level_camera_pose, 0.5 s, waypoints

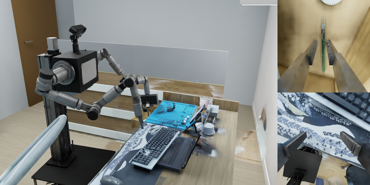R 21 706 1358, 21 98 1, 1 1 -100, 67. L 92 868 1837, 12 99 -2, -98 12 18, 19. Base. Camera 809, 0 34 94, 100 0 0
R505677590521598501501501400067 L523717709512599498402512518019 B500500500

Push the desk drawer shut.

R505677590521598501501500400067 L523700710512599498402512518019
